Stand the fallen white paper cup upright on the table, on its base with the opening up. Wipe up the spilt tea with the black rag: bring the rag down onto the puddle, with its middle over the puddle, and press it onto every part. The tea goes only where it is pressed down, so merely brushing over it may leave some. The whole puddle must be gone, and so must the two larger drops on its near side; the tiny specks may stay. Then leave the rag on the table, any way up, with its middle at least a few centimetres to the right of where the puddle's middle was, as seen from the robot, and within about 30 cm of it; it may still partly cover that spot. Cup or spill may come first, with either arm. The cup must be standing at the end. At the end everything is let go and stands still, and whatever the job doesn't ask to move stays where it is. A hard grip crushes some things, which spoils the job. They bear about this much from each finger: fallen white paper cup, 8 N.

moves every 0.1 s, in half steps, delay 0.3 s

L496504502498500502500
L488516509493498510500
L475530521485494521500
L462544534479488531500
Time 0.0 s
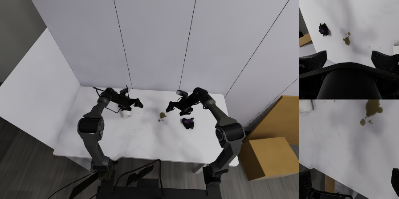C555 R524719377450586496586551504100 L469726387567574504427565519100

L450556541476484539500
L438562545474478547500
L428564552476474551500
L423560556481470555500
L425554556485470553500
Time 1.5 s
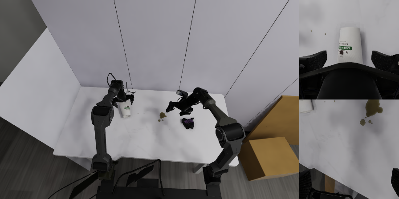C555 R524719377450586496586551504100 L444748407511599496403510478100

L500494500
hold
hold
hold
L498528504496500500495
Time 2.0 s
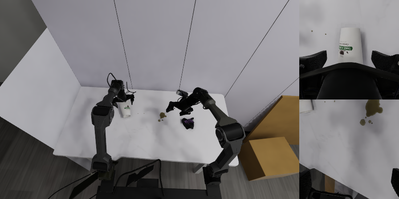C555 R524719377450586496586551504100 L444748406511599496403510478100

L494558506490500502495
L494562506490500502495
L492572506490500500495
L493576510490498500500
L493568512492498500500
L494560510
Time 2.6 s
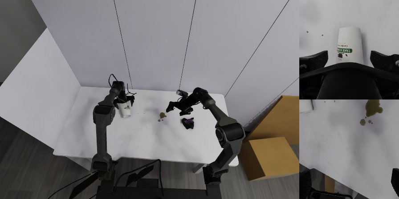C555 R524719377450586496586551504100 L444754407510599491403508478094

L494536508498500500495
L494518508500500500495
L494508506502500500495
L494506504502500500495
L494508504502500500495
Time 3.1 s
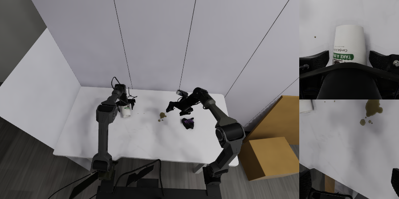C555 R524719377450586496586551504100 L444765407509599486403506477088

L494508502500500500495
L494508500500500500495
L496506500500500500495
L498504500500500500495
L498504498500500500495
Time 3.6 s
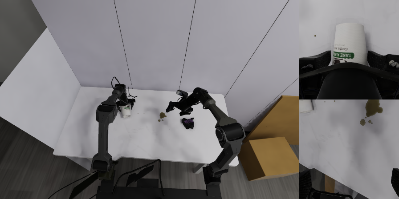C555 R524719377450586496586551504100 L444765408509599486403506477080

L500504498500500500495
L500502498498500500495
L500502498498500500495
L500500498500500500495
hold
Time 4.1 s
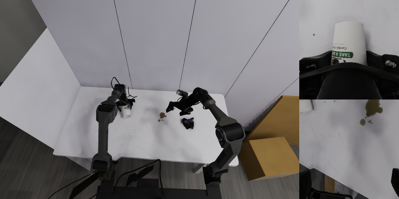C555 R524719377450586496586551504100 L443766408509599487403506477073

L500486502510502500509
L500470502520504499500
L500460508534506498500
L503450518546508498500
L505452526552510497500
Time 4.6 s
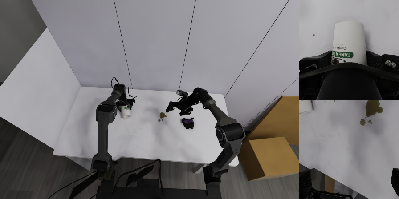C555 R524719377450586496586551504100 L443765408509599489403506477072

L507456530554510497500
L505462530554512497500
L508466532554512499500
L509472526538508500500
L509476520524504499500
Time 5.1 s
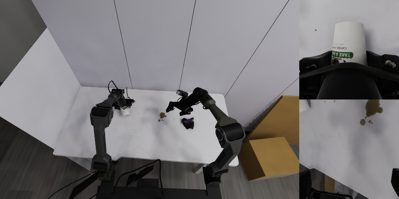C555 R524719377450586496586551504100 L442760410511598517402513485072

L511480511512504499500
L508482508508502500500
L508484506
L510484506
L508486506
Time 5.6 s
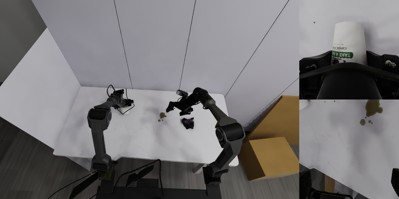C555 R524719377450586496586551504100 L442759413511594534402515491072

L504492504
L500496502
hold
hold
hold
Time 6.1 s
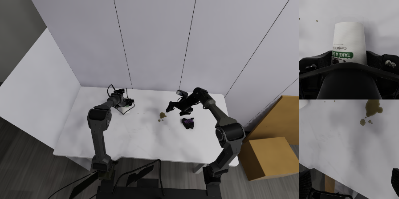C555 R524719377450586496586551504100 L443757413512593536401515493072

hold
L500496508516504501500
L503490516530508501500
L503488522542510502500
L505486526548512504500
L505488526550512504500
L505488528550512504500
L505488528550512506500
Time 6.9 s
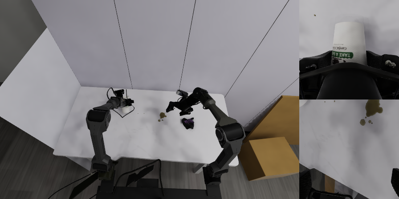C555 R524719377450586496586551504100 L443756416513586550401516498072

L505490528550512508500
L503500526548510508500
L503508522548508506500
L503512520548506506500
L501514518548506508500
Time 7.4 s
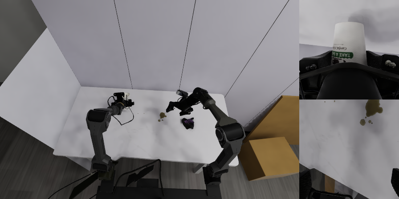C555 R524719377450586496586551504100 L444753421516566574401513510072

L500512510532504506500
L500514506522504505500
L498518502514502505500
L498522502512502505500
L496524502512502505500
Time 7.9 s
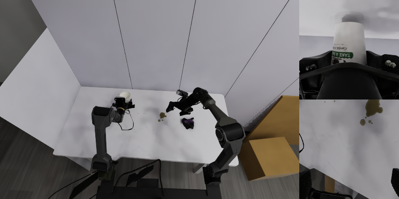C555 R524719377450586496586551504100 L444755427518538591402505518072

L496524502512502505500
L496518502510500504500
L496514502506500504500
L496512502
L496512500
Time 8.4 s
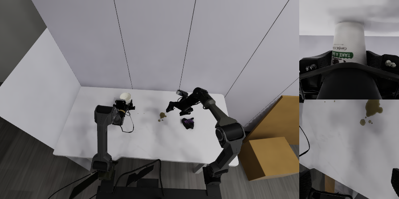C555 R524719377450586495586551504100 L445758427519529594402501520072

L494512500
L494514500
L496514500
L498512500
L498512498
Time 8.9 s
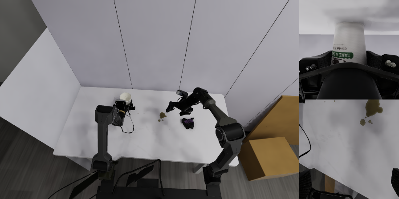C555 R524719377450586495586551504100 L445758428520527594402500520072

L498512498
L498510496
L500510496
L500510496
L500510496
L498510496
L498508498
L498508498
L500508498
L500508498
L500508498
L500506498
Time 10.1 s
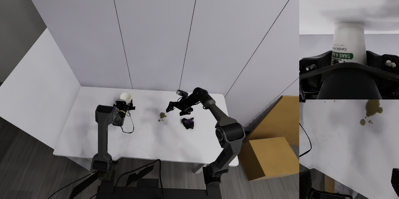C555 R524719377450586495586551504100 L445758428520526595402499521072

L500504498
L500504498
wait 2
L500502498498500498528
L500502498498500498528
L500484504506500498515
L503460512514500497500
L503458514514500497500
L503464512512500497500
L500472510510500498500
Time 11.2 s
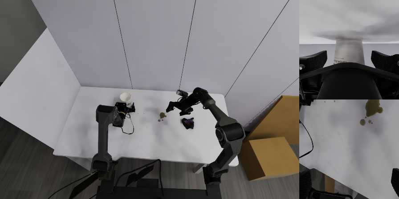C555 R524719377450586495586551504100 L444765426519535592402500521099

L497474480500500500500
L494472452492500500500
L490460426490500500500
L488456412488500503500
L488442416492500502500
